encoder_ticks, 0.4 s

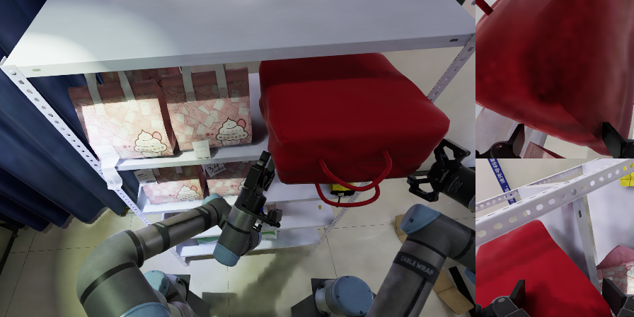R joints -125 -51 -113 -55 147 82, 286 -418 1536, 82 45 -35, -49 25 -83, 88. L joints -135 -91 -126 69 104 93, 296 -60 1530, 75 -41 51, 41 -32 -85, 88. Camera -114 -5 2126, 55 5 -83, 3 -100 -4
629,1472,757,1418,3721,2983,88,509,1018,611,2834,3234,3111,88

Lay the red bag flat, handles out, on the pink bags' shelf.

635,1456,674,1584,3743,3024,88,533,948,610,2924,3200,3129,88
